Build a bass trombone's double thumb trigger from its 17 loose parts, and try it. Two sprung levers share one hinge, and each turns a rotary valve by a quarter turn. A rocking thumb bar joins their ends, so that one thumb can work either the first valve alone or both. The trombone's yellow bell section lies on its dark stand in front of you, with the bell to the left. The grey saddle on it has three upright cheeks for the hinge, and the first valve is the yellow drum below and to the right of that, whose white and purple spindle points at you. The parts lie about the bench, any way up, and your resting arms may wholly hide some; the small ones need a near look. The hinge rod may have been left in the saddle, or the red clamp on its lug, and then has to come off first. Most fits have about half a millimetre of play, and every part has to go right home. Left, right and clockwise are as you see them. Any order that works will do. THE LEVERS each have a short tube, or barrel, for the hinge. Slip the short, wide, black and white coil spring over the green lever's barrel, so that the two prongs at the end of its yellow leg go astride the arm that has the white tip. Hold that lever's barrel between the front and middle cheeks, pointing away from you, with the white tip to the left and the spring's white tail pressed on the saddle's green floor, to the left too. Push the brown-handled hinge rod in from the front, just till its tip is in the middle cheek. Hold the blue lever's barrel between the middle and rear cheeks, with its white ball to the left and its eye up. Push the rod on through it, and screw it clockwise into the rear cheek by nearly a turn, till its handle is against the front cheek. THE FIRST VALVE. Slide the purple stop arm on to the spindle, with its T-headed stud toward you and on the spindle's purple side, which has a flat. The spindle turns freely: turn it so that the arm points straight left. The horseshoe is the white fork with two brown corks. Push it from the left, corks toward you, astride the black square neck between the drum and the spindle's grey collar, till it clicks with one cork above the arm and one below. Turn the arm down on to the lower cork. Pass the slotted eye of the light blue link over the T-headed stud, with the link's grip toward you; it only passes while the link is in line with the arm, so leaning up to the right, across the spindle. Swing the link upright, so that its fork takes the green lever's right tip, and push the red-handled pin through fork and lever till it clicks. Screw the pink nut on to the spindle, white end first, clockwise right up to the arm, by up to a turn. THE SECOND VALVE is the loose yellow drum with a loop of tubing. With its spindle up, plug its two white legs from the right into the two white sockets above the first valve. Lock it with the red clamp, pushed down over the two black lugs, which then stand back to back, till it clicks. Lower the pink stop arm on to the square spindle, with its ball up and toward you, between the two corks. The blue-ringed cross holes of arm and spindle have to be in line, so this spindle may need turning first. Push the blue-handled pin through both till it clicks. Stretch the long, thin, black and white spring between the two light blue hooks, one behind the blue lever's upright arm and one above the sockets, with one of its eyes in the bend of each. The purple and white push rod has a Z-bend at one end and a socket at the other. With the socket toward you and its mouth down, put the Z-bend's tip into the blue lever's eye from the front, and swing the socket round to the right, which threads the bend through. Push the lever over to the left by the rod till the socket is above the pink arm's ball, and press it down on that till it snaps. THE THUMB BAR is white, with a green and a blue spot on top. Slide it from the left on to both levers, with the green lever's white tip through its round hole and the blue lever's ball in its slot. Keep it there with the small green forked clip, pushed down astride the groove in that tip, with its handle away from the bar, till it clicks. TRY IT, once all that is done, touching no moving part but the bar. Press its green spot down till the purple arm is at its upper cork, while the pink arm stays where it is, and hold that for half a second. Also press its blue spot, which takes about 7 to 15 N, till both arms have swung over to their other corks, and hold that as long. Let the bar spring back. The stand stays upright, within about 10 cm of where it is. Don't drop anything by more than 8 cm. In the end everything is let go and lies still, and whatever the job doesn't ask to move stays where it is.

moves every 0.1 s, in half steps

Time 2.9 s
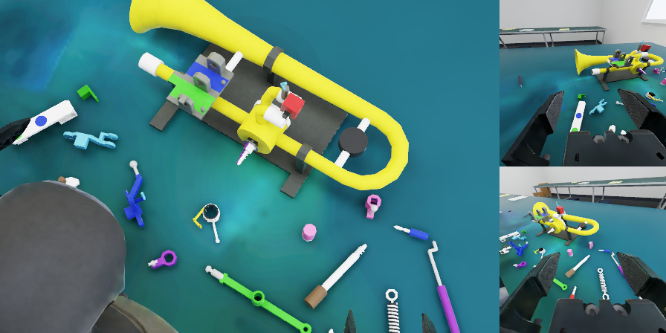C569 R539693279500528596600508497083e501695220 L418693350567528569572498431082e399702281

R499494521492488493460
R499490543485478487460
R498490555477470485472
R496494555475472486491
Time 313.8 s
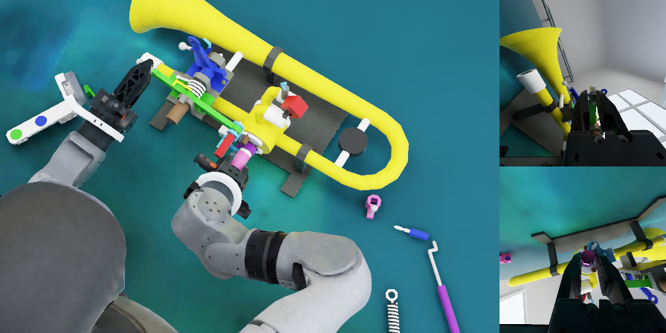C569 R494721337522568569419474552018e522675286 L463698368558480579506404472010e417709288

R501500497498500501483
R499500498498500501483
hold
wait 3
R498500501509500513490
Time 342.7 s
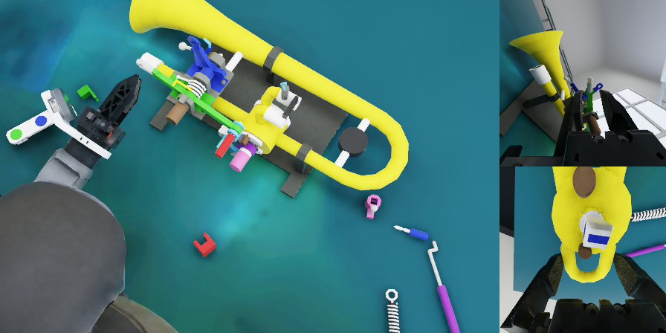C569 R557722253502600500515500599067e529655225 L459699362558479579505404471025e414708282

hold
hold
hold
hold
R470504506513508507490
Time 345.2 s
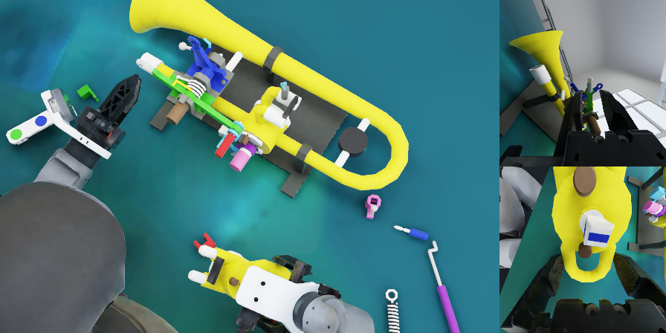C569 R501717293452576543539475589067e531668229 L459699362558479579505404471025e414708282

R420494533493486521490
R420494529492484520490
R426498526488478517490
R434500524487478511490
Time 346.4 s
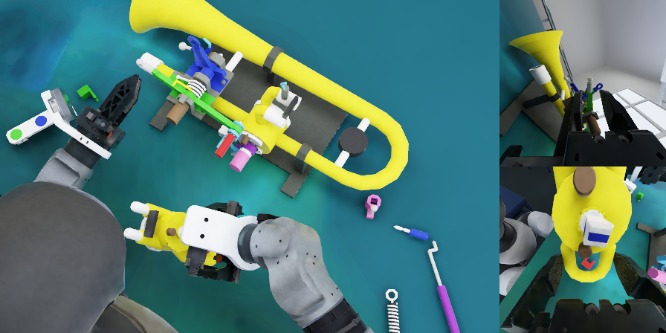C569 R479714306431569522521489597067e532684256 L459699362558479579505404471025e414708282

R489496510504492498490
R487494511504492498490
R487494511504492498490
R491494509505494497490
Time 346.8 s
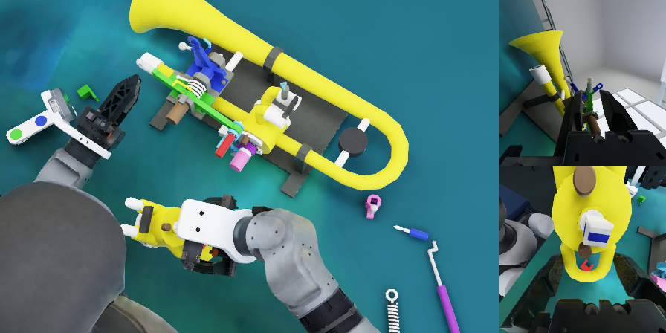C569 R477714307430569520518490598067e531684259 L459699362558479579505404471025e414708282

R496496506505496497490
R498496505505498497490
R497494504505498497490
R496494504505496497490
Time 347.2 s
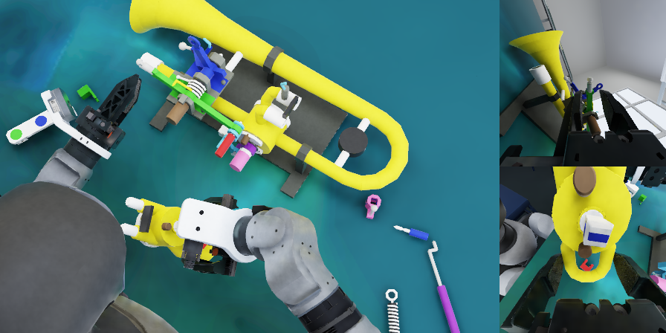C569 R477714307430569520518490598067e531684259 L459699362558479579505404471025e414708282

R496494504505496497490
R497496504505496497490
hold
hold
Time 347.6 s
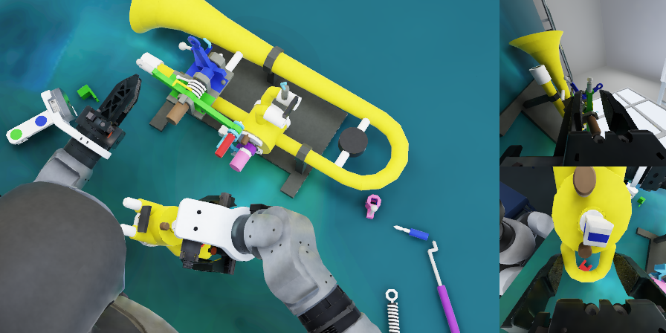C569 R477714308431569520517488598067e531684260 L459699362558479579505404471025e414708282

hold
hold
hold
L493494486500498500540
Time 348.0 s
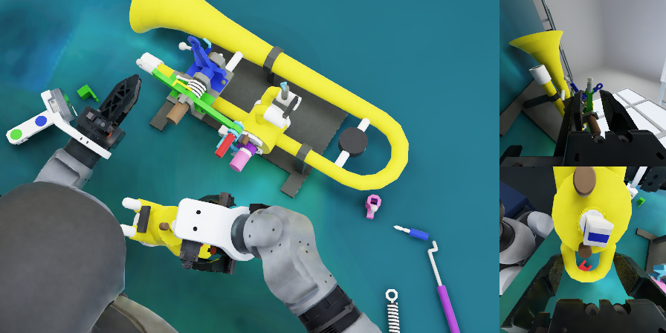C569 R477714308431569520516488598067e531684260 L458699361558480579505404471032e413708281

L489490474500498500540
L487484470500500500527
L490482476502500499509
L492486479
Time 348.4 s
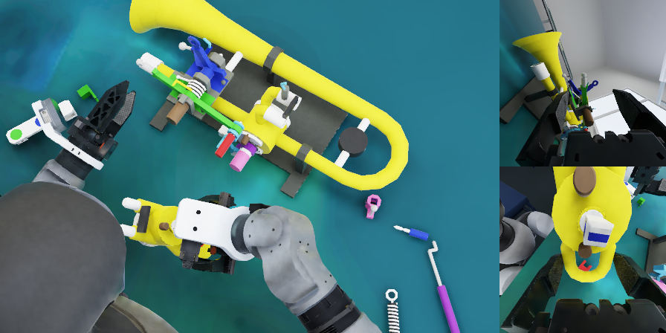C569 R477713308431569520516488598067e531684260 L456697357557480579506404472067e412708277

L493488481
L493490486
L493492486
L493492486
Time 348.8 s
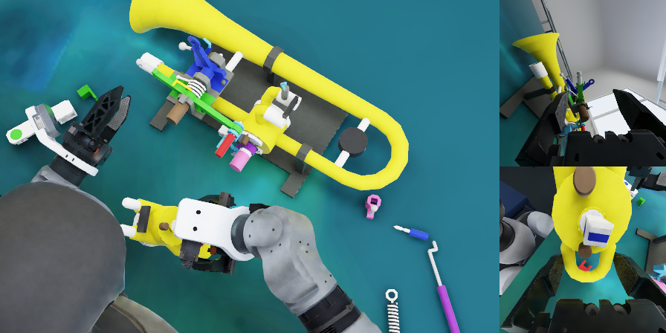C569 R477713308431569520516488598067e531684260 L455696354557479579506404471067e410707274

L496494487
L498496492
L498498496
hold
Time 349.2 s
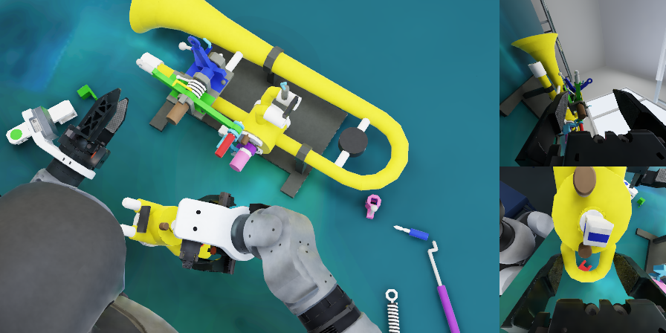C569 R477713308431569520516488598067e531684260 L455695353557479579505405471067e410707273

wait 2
L499498498504500503500e497498499
L501488493514502511500e490496503
L504476485531504522500e479492506
L510462475547508535500e467488510
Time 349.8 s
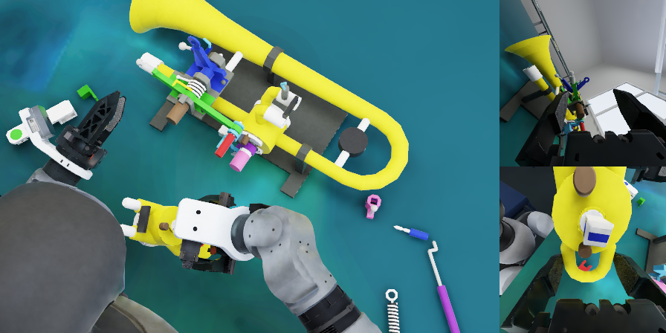C569 R477713308431569520516488598067e531684260 L455692351561475575512409460067e407706273

L519454462562514543500e461484515
L529452443573520548500e457478517
L538458425581528554500e454474519
L545470406584538556500e454470519
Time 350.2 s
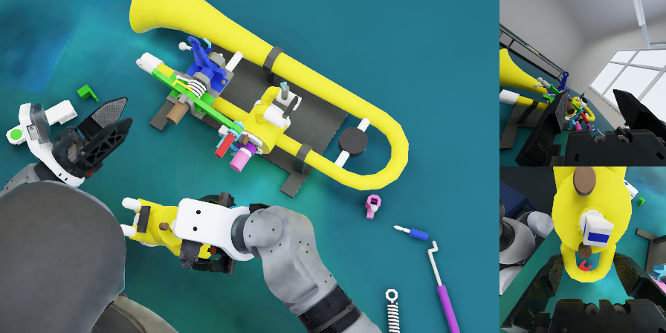C569 R477713308431569520516488598067e531684260 L460684341579468551526441423067e399702277

L547488394584546556500e455468522
L543510385581552555500e459466521
L533528383575554552500e463466521
L520540392565552550500e469466518
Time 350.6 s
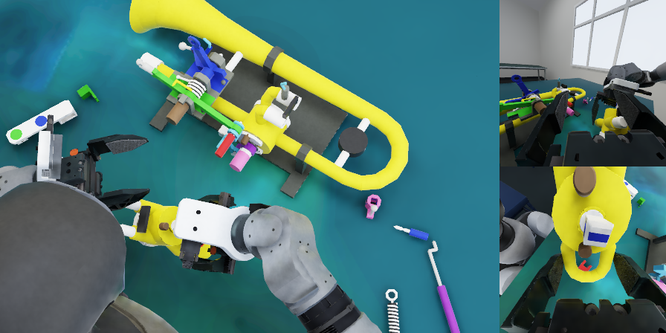C569 R477713308431569520516488598067e531684260 L468685320598482509507490401067e392696280

L507546407555546542500e474470515
L499542431541538533500e481476512
R501496506 L495536451526528525500e488484508
R501492515505506502490 L497530468511518517500e493492504
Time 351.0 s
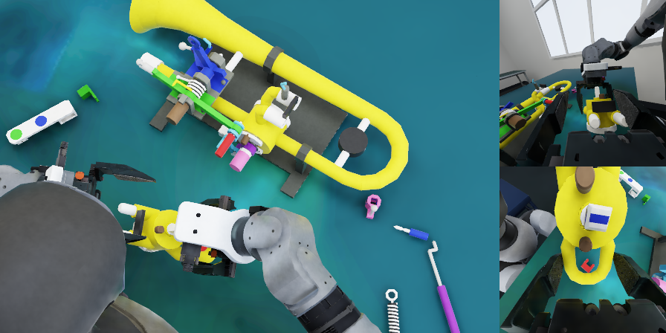C569 R477714308431570520516488598067e531684260 L469690308599500486486513402067e389692283

R498492510504502503490 L496518488503506510500
R497500495 L498504501
R497502495 L497502504
R498502496 L498502505
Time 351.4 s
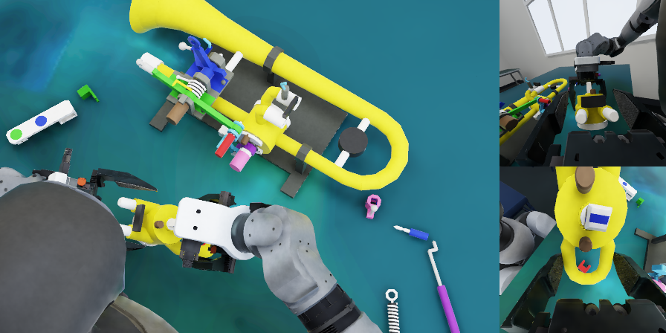C569 R477713308431569521516487598067e531684260 L469691307599502483483513402067e389692283

L498504505
L498502505
L497502504
hold
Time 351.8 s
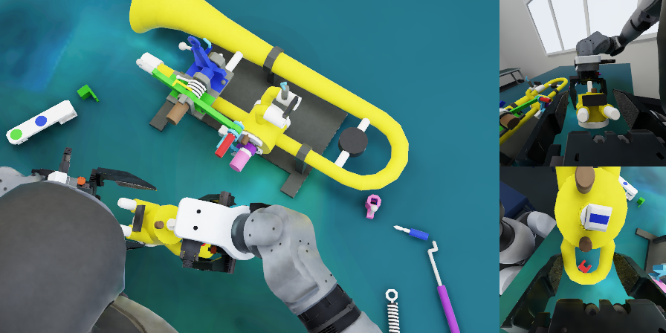C569 R477713308431569520516488598067e531684260 L468692307599503484484514402067e389691283

hold
hold
L500514500
L500524500
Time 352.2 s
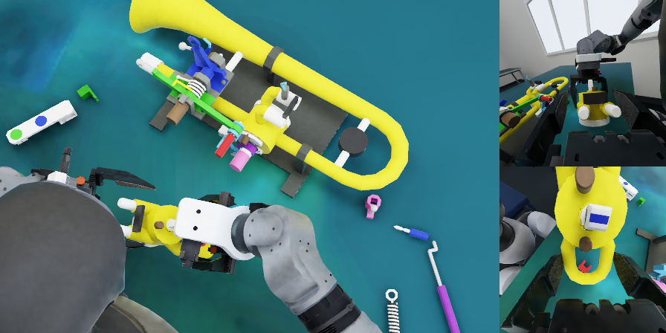C569 R477713308431569520516488598067e531684260 L468693308599503485484514402067e389692283

L502530499
L501518497
L501514497
L503514496
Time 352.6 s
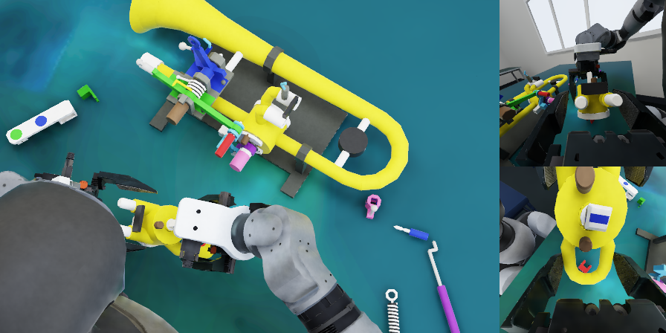C569 R477713308431569520516488598067e531684260 L468697308599504485484514402067e390693282

L503516496
L503516496
L502516499
L502514499
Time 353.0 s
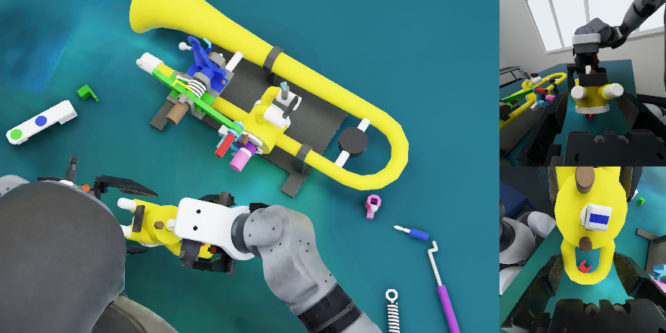C569 R477713308431569520516488598067e531684260 L468700308599504485484514402067e391695281

L503508496
L503502496
L503498496
hold
L503498496
L504498498
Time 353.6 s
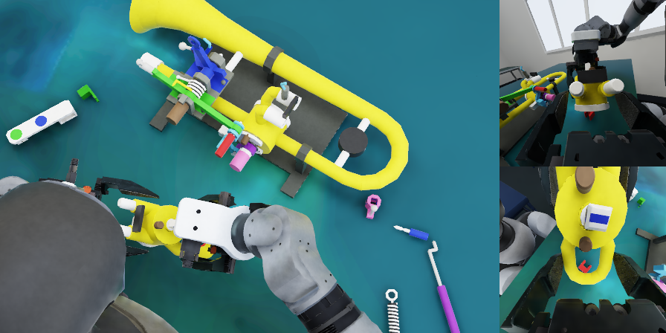C569 R477713308431569520516488598067e531684260 L468701308599503484484514402067e391695281

hold
hold
hold
hold
L511500499496498491500
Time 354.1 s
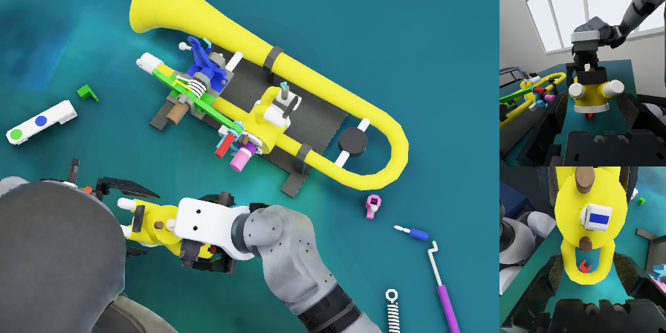C569 R477713308431569520516488598067e531684260 L469700307599502484484514402067e392696281

L519500497493498486500
L521500498492498484500
L516502496495500489500
L516502496496500493500
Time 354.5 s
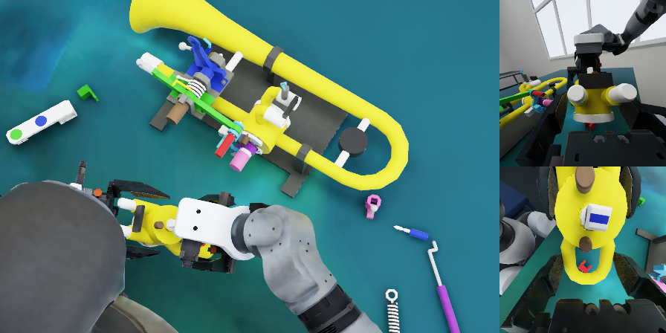C569 R477713308431569520516488598067e531684260 L472700307599493486486511402067e396699280

L516500496
L516500496
L516500496
L512500496
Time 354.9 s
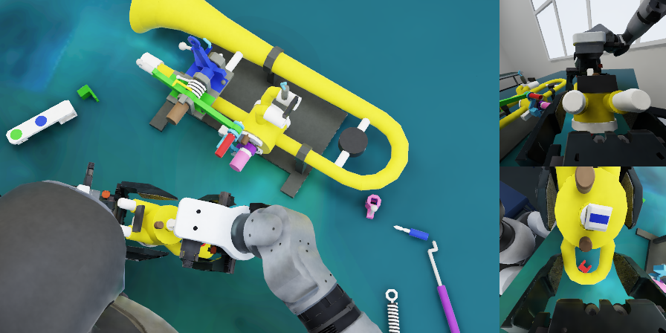C569 R477713308431569520516488598067e531684260 L475700307599492486487511401067e397700280

L507500496
hold
L502498499500500500466
L502498499500500500466
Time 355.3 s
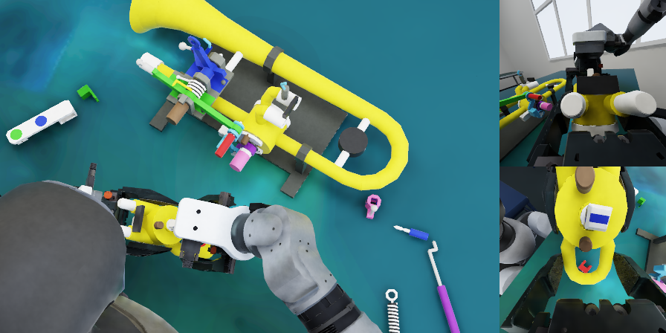C569 R477714308431569520516488598067e531684260 L475700307599492486487511401053e397700280

L502498499500500500480
L501498497500500500482
L501498497502500499482
L501500497501500497482
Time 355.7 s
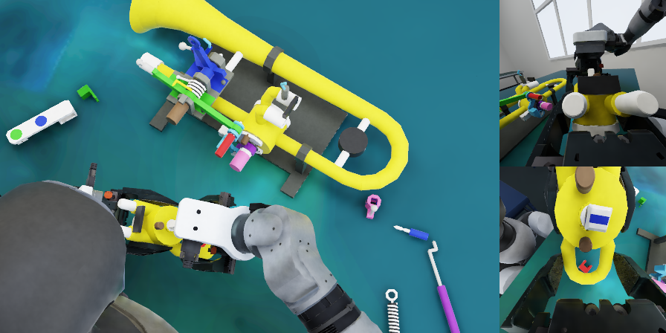C569 R477714308431569519516488598067e531684260 L475700307599492486487510401052e397700280

L499500498
L500498500
hold
hold
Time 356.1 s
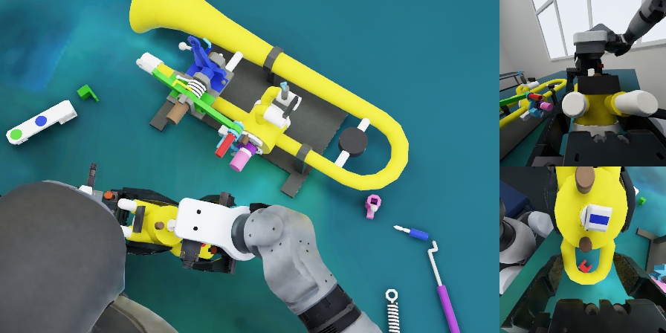C569 R477714308431569520516488598067e531684260 L475700307599492487487511401052e398701280

R500500500502502499514
R500500500502502499510
R499500498500500500506
R503502496
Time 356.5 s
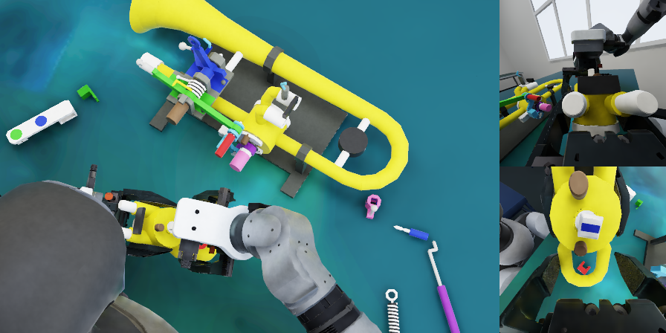C569 R476713308431569521516486598076e531684260 L475700306599492486487511402052e398701280

R503502496
R504502498
R504502498
hold
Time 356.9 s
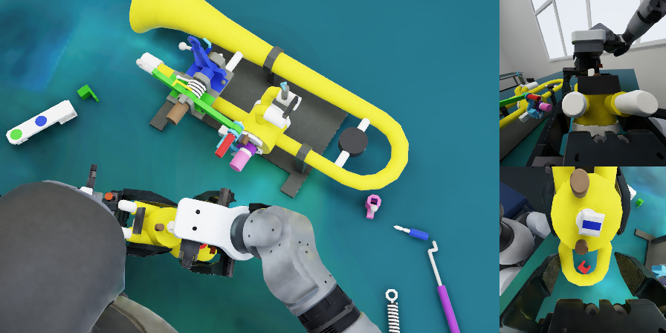C569 R477713308431569521517487598076e531684260 L475700306599492486487511401052e398701280

hold
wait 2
R512488496
R523476493
R532466488501502502500
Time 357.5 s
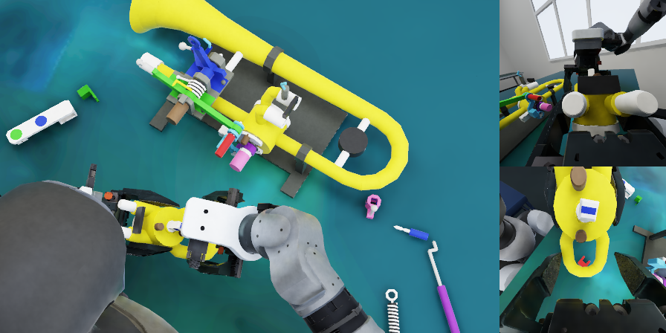C569 R480711308432570521518487598076e532682257 L475700307599491486487511401052e398701280

R531462487503502505500
R543464487504514512500
R551466490506524517500
R537474497509518513500
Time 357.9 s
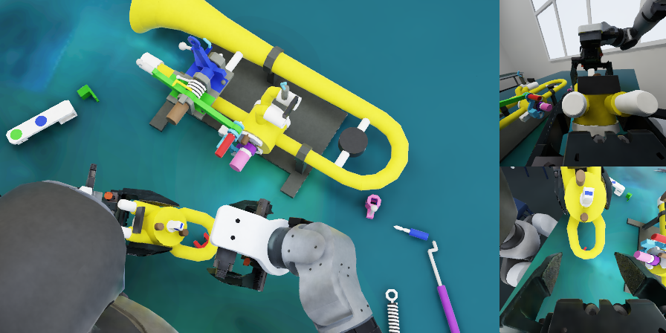C569 R488707304430566527527489596076e534679248 L475700307599491486487511401052e398701280

R533472504511518513500
R535476503511520513500
R539480498506522513500
R525480505508514507500
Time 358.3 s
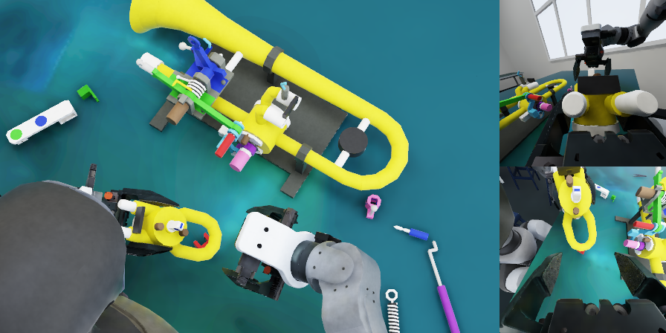C569 R494704303429560538539488591076e533677240 L475700307599491486487511401052e398701280

R521482505507510505500
R519488502504510507500
R521490498504512507500
R517490498503510505500
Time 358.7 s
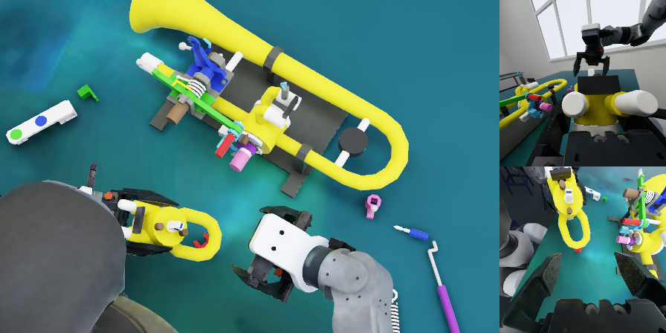C569 R498703303430557544545488588076e532677237 L475700307599491486487511401052e398701280

R515492499502508504500
R514492502502506504500
R513494500503508505500
R513494498503508505500
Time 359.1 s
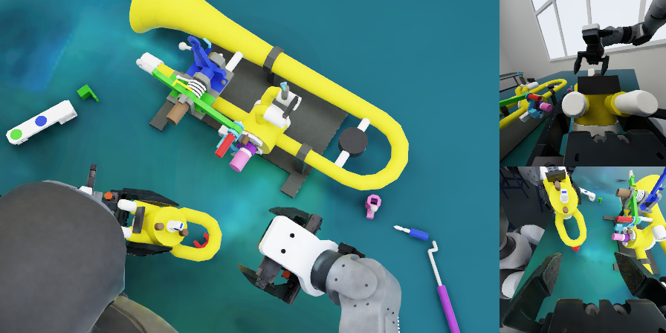C569 R500702303431555548549487586076e532676235 L475700307599491486487511401052e398701280

R509494500502506504500
R505494502
hold
hold
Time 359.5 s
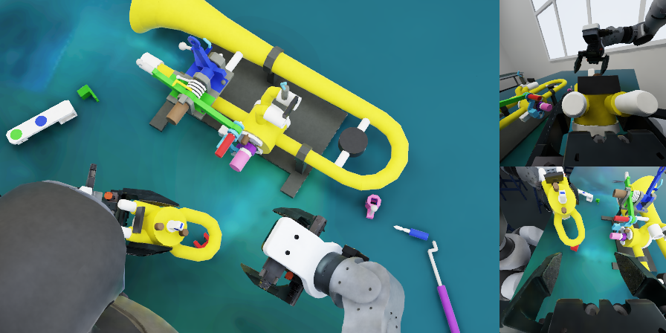C569 R501701303432554549551487585076e531676234 L475700307599491486487511401052e398701280

hold
hold
hold
hold
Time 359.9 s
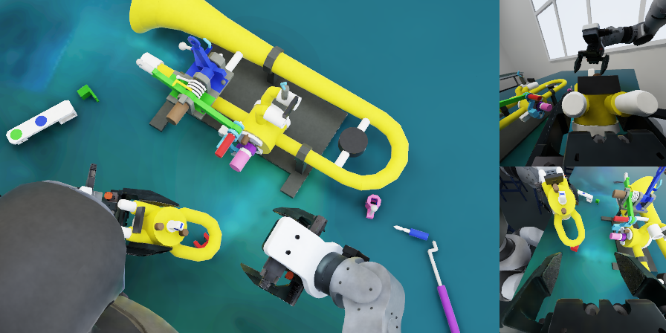C569 R501701303431554549551487585076e531676234 L475700307599491486487511401052e398701280

R504498498508502494460 L504472509504494496490
R508494498517506485460 L508442516511486490490
R507492501521506480473 L509432518514486488490
R509488504528506475491 L509428518516484487490
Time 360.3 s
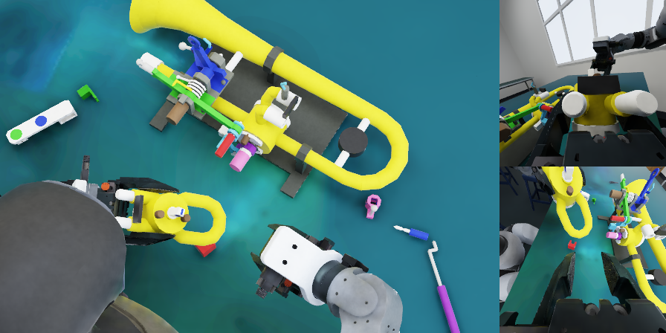C569 R502701302436554554553480583036e530676231 L476693309599487492494516401052e397701280

R511486504531506473500 L509426522515482486490
R508490503524506477500 L507442514513486489490
R509488504528506475500 L507446514511488490490
R511488504530508471500 L508444516513486489490
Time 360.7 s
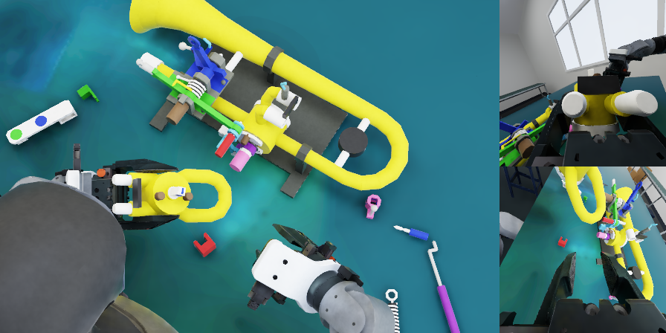C569 R504699302447552566553459575034e526677226 L478681313598480501506524403052e398701282

R511486504536510469500 L506456513510490493490
R507484505538508468500 L502480504505496497490
R500484509538510470500
R493484513539510471500
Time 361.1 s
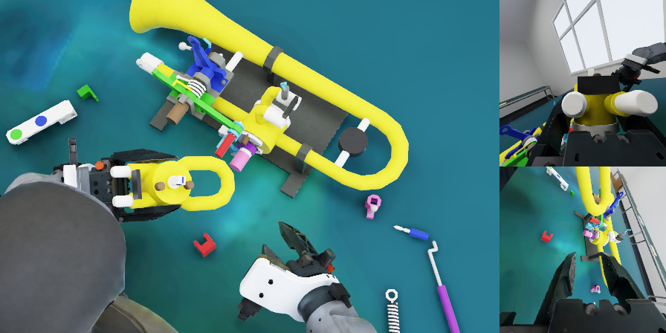C569 R505697304461544581549436559034e520679220 L478677314597477503509526404052e399701283

R484486517540510473500
R476488519540508478500
R470490520539508480500
R466490521540508482500
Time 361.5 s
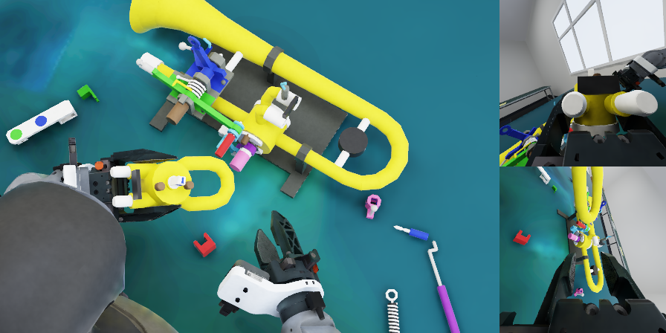C569 R503695307472527592543418537034e515684219 L478677314597477503509526404052e399701283

R462490519543502483500
R459490516544494485500
R459496512540486487500
R459498507539482489500 Le492494506
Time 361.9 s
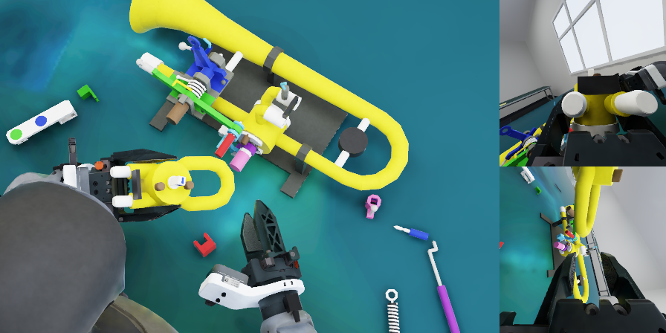C569 R498693311472505596534407514034e512690221 L478677314597478503509527404052e399701284

R461500502538476490500 Le492494506
R462502496537472493500
R469504491534466496500
R474506484530462498500
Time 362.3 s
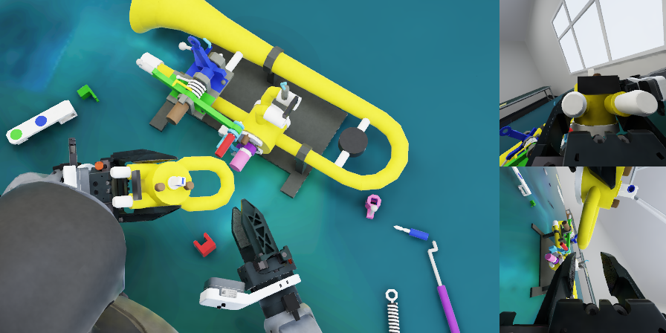C569 R494692311457485589528404497034e514693226 L478677314597478503509527404052e398701284

R480508479525460501500
R483508475521460503500
R484508477521460507500
R483506479522460509500
